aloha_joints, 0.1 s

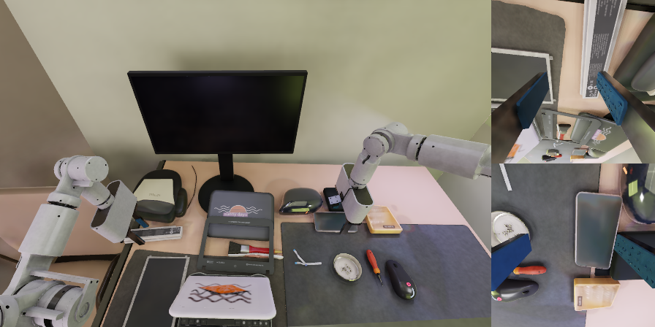R joints -10 72 -11 -51 91 72 -52, 499 -335 110, 1 0 -100, 100 -6 1, 93. L joints -120 -95 99 -83 -16 108 -109, 481 328 90, 2 -26 -97, 100 5 0, 54. Torso joints 175. Base. Camera 59 -1 788, 73 -3 -68, -4 -100 0
[-2.088, -1.654, 1.731, -1.440, -0.274, 1.886, -1.901, 0.58, -0.183, 1.251, -0.196, -0.898, 1.588, 1.255, -0.913, 0.98, 0.175, 0.000, 0.000, 0.000]

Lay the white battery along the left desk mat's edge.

[-2.088, -1.654, 1.731, -1.440, -0.274, 1.886, -1.901, 0.57, -0.182, 1.251, -0.196, -0.898, 1.589, 1.255, -0.913, 0.99, 0.175, 0.010, -0.001, 0.000]
